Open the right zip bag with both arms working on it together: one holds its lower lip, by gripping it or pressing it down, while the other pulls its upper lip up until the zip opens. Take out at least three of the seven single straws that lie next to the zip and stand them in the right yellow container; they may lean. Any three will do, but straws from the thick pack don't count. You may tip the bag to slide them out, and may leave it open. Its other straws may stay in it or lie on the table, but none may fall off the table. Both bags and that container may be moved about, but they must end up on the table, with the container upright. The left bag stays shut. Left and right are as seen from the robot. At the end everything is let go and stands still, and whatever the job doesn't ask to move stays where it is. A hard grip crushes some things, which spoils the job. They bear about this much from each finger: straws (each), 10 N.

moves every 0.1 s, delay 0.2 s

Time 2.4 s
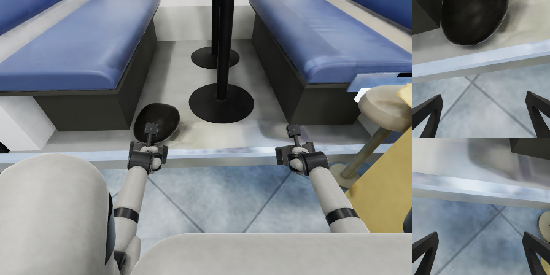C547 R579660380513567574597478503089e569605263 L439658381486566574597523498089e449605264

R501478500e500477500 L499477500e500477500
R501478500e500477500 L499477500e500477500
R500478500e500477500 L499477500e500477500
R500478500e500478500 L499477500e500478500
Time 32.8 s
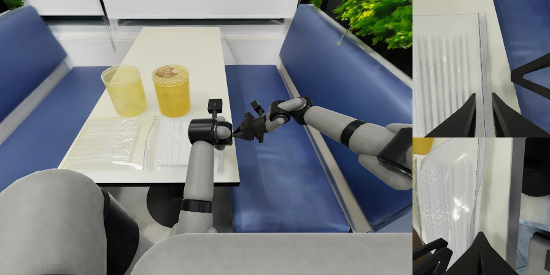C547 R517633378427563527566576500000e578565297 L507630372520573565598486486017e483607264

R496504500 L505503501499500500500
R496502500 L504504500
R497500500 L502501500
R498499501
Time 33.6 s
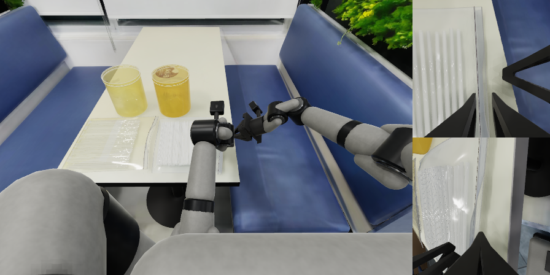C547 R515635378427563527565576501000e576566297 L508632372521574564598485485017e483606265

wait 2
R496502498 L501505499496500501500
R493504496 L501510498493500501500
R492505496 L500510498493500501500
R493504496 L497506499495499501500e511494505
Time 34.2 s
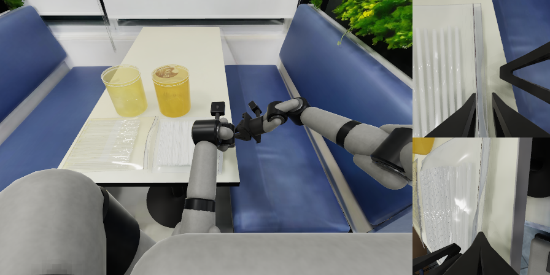C547 R515636378427562527565576500000e576566297 L510634371521577560598485485017e485606266

R493502497500501500500 L498504499495499501500e512495503
R493502498 L501505498497499499500
R494503498 L501509497
R494503500 L499510498
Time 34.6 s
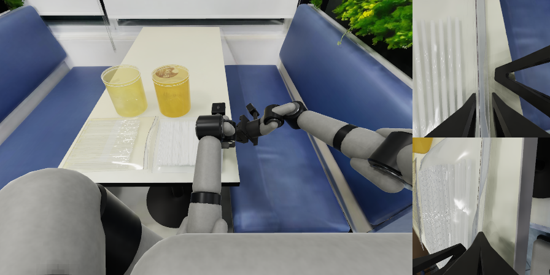C547 R512637377426562528564577500000e575568297 L509636371519580557598486487017e487604267

R495502500 L499508498
R498502499 L499505498
L500505497
L500504497499501500483
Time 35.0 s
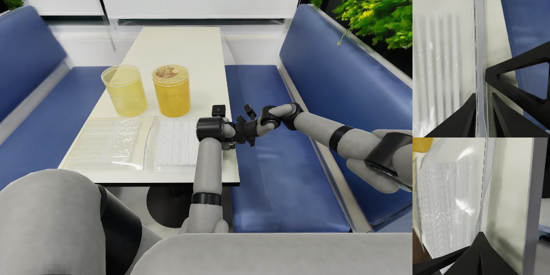C547 R510637377426561528564577500000e574568297 L509637371519580557598485488017e488604267

L500504497499501500483
R498499499 L500504497499501500494e503499498
R499498500 L500504497498501500495e503499498
R499498499 L500504496498500499495
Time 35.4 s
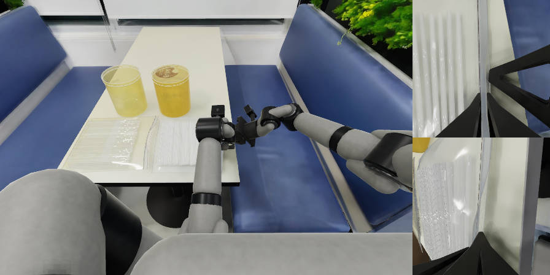C547 R511638377427562528564577499000e574568297 L508638372519580557598486487006e488604267

R499498500 L501503497
R499498500 L501503497
R499498500 L501502497
R499498500 L501502497
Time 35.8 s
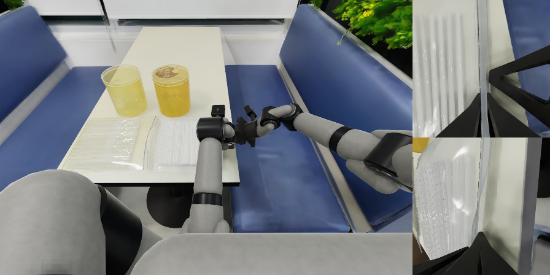C547 R511638377427562528565576499000e574568297 L508638372519580557598486488006e488604267

R499498500 L501502497
R499498500 L500502497
L500502498
L501502498
L501502498
L500502498
L500502497
L500503497
L501502498
R499501500 L501502498
R498504501 L501502498
R498506501 L500502498
R499506501 L501502498
R501506500 L502498497
R502507499 L502494497499501498495
R503507498 L500491498498500497495
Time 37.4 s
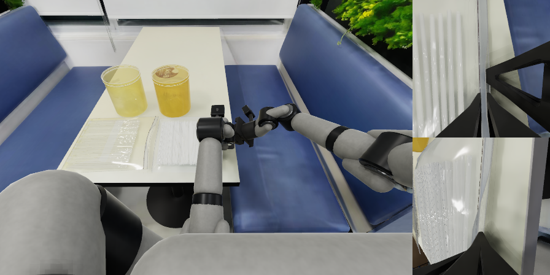C547 R509639378427562528565576501000e572569298 L508638372518580557598486488006e489604267

R505507499 L500488499499500495495
R507507499 L501481501500501493495
R509507499 L502476502500501491495
R510507499 L500469504500501490495
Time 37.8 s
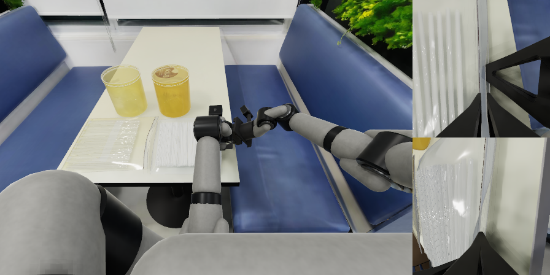C547 R507639377426561527564577501000e572569298 L507636370522581554598481489006e489604268

R509507499 L498464505501500488495
R508506500 L498463506501500488495
R507506499 L497466506501500489495
R507505499 L497470506502500492495
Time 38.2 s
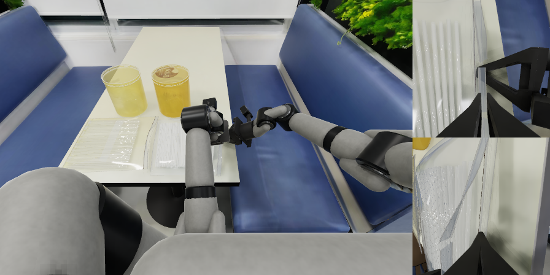C547 R508639377425561527563577501000e572569298 L506627370533578552594467490006e488603270

R507499499 L496471506502500492495
R507493498 L493470506502501493495
R506492497499500500500 L495478506502501496495
R502491497 L494487506
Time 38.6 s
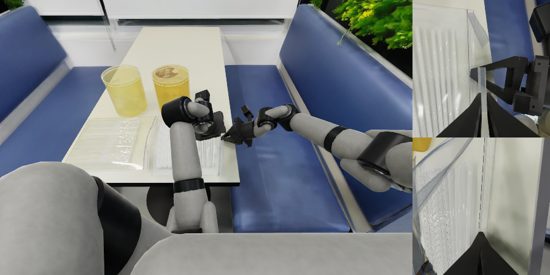C547 R509639377426562528564577500000e573569298 L506619370545574551588454489006e485603273

R500489497500500503500 L495493505502499502495
R500490498 L496493505502499502495
R502495499 L496493505502499502495
R502497500 L496493505502499502495
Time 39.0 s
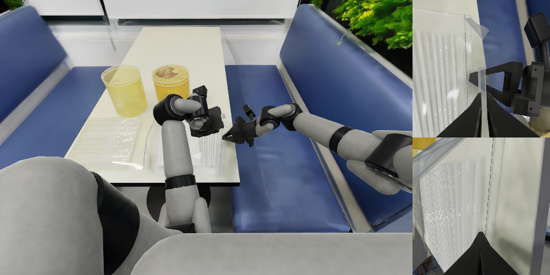C547 R509636376425560528562578500000e575569297 L505618370546573551587453489006e483602274

R501497500 L497493505
R501496501 L498494503
R501496500 L499496502
R501497500 L499497501
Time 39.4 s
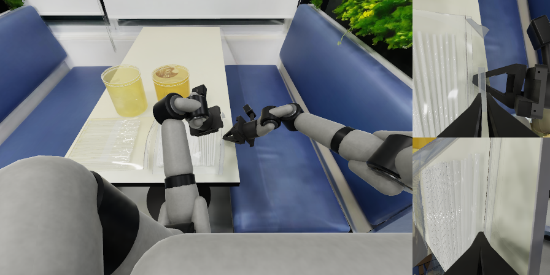C547 R509636376425560528562578500000e575569296 L504617371545573552588454489005e482602275

R501498500 L499498501
L500498501
hold
hold
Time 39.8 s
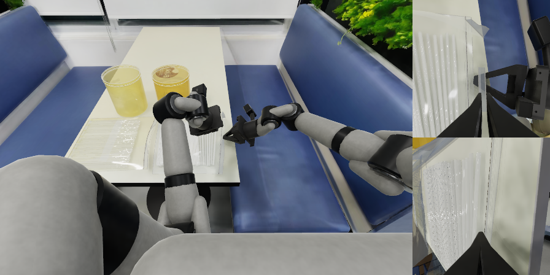C547 R510636376425560528562578500000e575569296 L504617371544573552588454489005e482602275

R500498501
R500498501
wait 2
R484499498500499505500
R469498496500498510500
R472498496500498508500
R477500498500499503500
R479501502
R484503503
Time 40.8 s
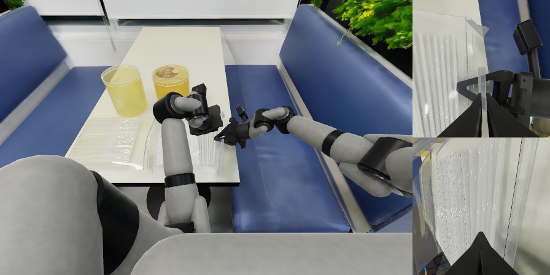C547 R500636374420554526556583501000e571571297 L504617371544573552588454489005e482602275

R490504502
R498506502
R500506502
R495503502
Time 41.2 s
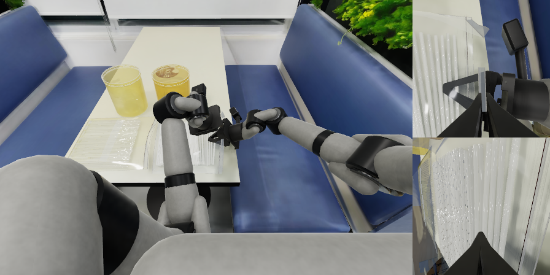C547 R497638375420555526557582501000e568571298 L504617371544573552589455489005e482602275

R492504501
R495504500
R497503500
R501503499500500496500 L500499499
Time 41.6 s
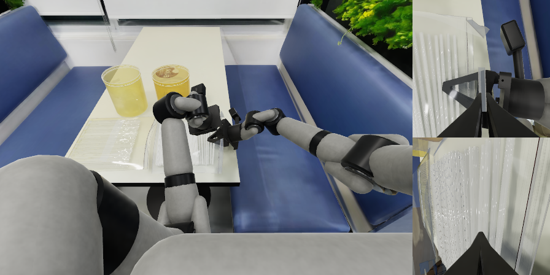C547 R495638376420553526556583501000e566571299 L503617372543573553589455490005e482602275

R504503498500500493500 L498498499
R506502498500500490500 L497499499
R507503497500500490500 L496500498
R507503497500500489500 L495500499
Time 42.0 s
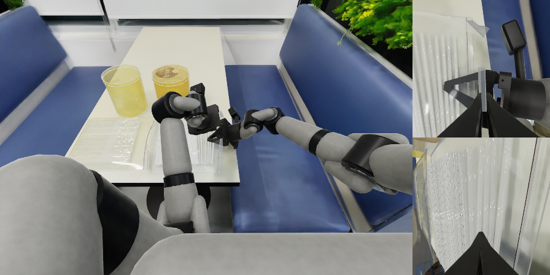C547 R496638376423559527561579501000e567571299 L502616372543573553589455490005e482602275

R507503497500500490500 L495500499
R508503497500499493500 L494500499
R508503497500499496500e504489502 L494500499
R510502497e506488502 L492500500
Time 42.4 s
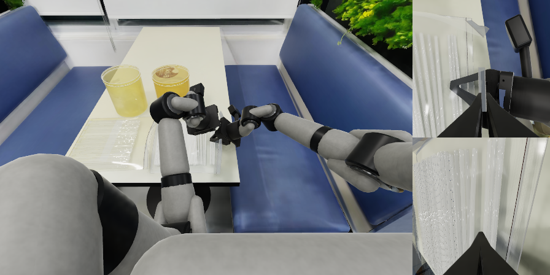C547 R498639376431567527570572502000e568569299 L502616371544573552588455488005e480602275

R512501499 L491500500
R514501501 L490500500
R511501499 L489500501
R512501498 L490500501
